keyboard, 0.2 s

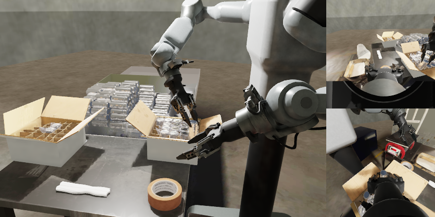R 111 393 853, 38 73 -57, -82 -1 -57, 32. L 57 348 590, -76 56 33, 40 1 91, 89. Camera 553, 0 36 93, 100 0 0

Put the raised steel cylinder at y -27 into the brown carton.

R> f5 x32
